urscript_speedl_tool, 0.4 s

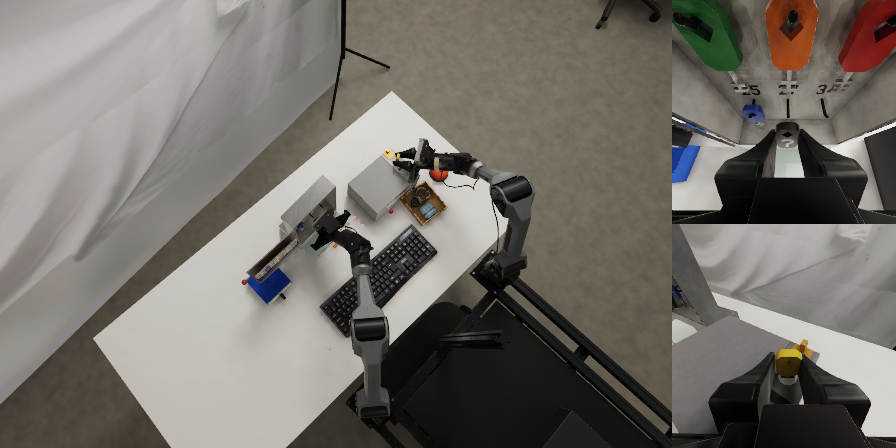R 205 1313 622, -88 39 27, 30 1 96, 25. L -66 1309 385, -54 68 50, 68 1 73, 25. Camera 1434, -1 96 28, 100 1 0

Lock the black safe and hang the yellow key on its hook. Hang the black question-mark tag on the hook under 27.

speedl(in_tool([0.000, 0.000, 0.000, 0.00, 0.00, 0.00]), a=5) # right
rq_move(255) # right
speedl(in_tool([0.009, 0.003, 0.012, 0.00, 0.00, 0.00]), a=5) # left
rq_move(218) # left
